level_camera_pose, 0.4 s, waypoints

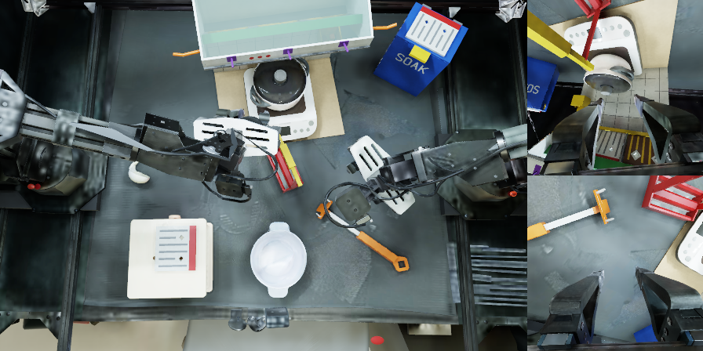R 198 774 148, -24 97 7, -60 -21 77, 39. L -18 702 258, 28 76 58, -96 20 19, 39. Camera 870, 0 98 20, 100 0 0
R549694287476597507440479577039 L495675315528576558404520519039

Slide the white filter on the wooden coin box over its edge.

R548693280479598507410478537038 L484672300526585546412540475033
